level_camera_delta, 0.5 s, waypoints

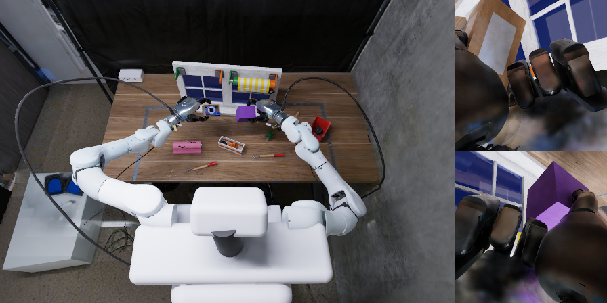R 91 1073 758, -56 80 20, 3 27 -96, 59, tips -29 -128 246, -28 -202 247, -5 -142 145, 20 -138 143, 37 -147 131. L -115 1073 776, 59 74 33, 15 -50 85, 53, tips -47 136 233, -48 202 231, -20 155 132, 0 156 130, 15 166 116. Camera 1308, -1 89 46, 100 2 0

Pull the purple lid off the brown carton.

R498606536475506479477i500500500r500500500 L448518496500495511476t500500500
